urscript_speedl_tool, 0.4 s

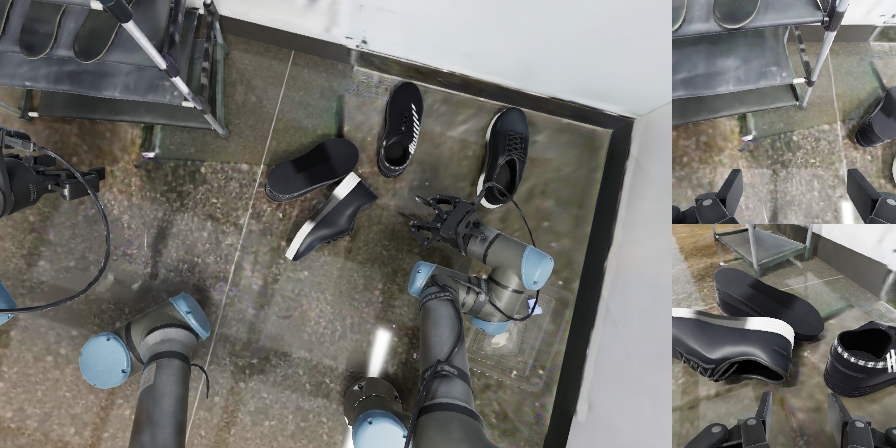R 188 937 131, -64 59 49, 61 1 79, 50. L -442 657 166, 15 88 44, 96 -3 -27, 88. Camera 1079, 0 100 10, 100 0 0

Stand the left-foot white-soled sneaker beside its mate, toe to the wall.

speedl(in_tool([0.004, -0.014, 0.024, -0.02, 0.08, 0.06]), a=5) # right
rq_move(108) # right
speedl(in_tool([0.000, 0.000, 0.000, 0.00, 0.00, 0.00]), a=5) # left
rq_move(0) # left
